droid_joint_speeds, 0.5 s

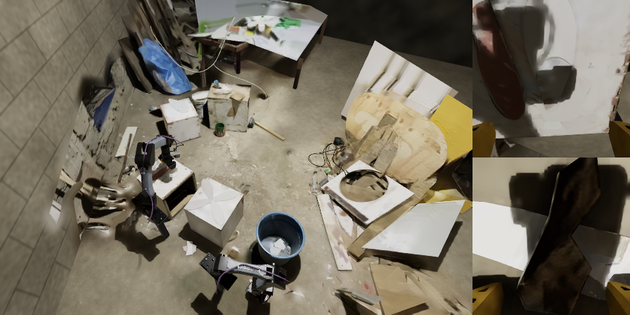R joints -60 182 63 31 1 -66, 114 -483 14, 1 -5 -100, 10 -99 5, 70. L joints 30 116 84 -65 -4 33, 293 465 430, -13 0 -99, -5 -100 1, 78. Camera -231 -598 1770, 51 41 -76, 63 -77 0

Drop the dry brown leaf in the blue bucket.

[0.00, -0.02, -0.01, 0.00, -0.01, -0.01, 0.38, 0.00, 0.00, 0.00, 0.00, 0.00, 0.00, 0.16]
